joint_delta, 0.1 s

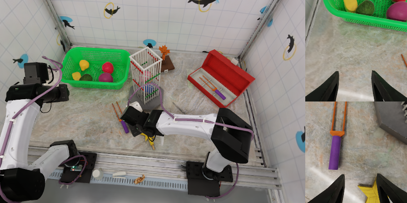R joints 71 94 58 -28 16 32, 172 33 82, 42 30 -86, 57 -82 -1, 40. L joints 11 52 54 -58 -1 0, 231 356 200, 55 12 -82, 21 -98 0, 40. Camera -156 -47 829, 52 2 -85, 8 -100 2

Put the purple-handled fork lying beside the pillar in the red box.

R522540541520559539501 L500500500500500500499
